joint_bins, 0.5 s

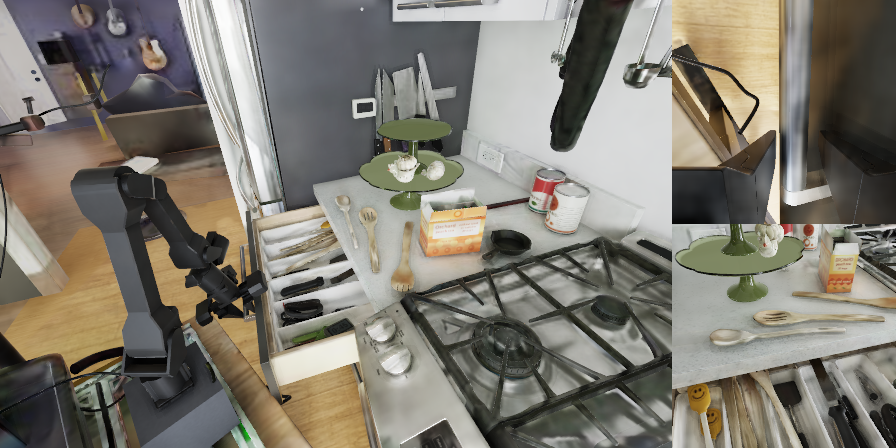R joints 47 104 29 -3 17 -21, 209 149 -89, 34 -6 -94, 86 -39 33, 26. Camera 46 -485 544, 51 67 -54, 76 -65 -9

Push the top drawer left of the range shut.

110 133 131 140 132 108 80
